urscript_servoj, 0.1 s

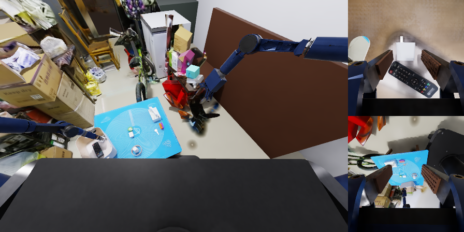R joints -3 44 -79 120 60 113, 480 -155 441, -1 39 -92, -96 -25 -9, 58. L joints 61 36 -72 -88 14 -8, 370 622 59, 17 -5 -98, -29 -96 0, 56. Torso joints 12. Base. Camera 22 1 947, 54 0 -84, 0 -100 1
servoj([-0.0441, 0.7722, -1.3750, 2.0915, 1.0487, 1.9638]) # right
rq_move(59) # right
servoj([1.0562, 0.6212, -1.2645, -1.5337, 0.2411, -0.1368]) # left
rq_move(65) # left
set_torso([0.012])
set_base([0.000, 0.000, 0.0000])

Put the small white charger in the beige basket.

rq_move(56) # right
servoj([1.0284, 0.4836, -1.4246, -1.4663, 0.2698, -0.2127]) # left
rq_move(60) # left
set_base([0.000, 0.000, 0.0005])
